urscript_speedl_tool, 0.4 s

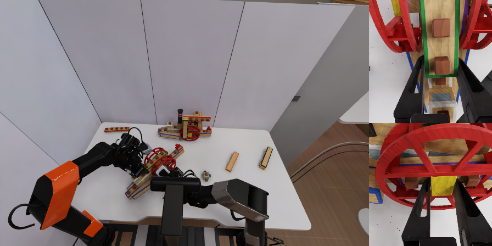R -67 694 355, -46 40 79, 70 -38 60, 24. L -158 676 343, 44 88 18, 62 -16 -77, 32. Camera 808, 3 72 70, 100 -4 0

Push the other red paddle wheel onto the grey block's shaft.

speedl(in_tool([-0.016, -0.008, -0.015, 0.03, -0.04, -0.07]), a=5) # right
rq_move(255) # right
speedl(in_tool([0.001, -0.028, -0.003, 0.11, 0.00, -0.04]), a=5) # left
rq_move(254) # left
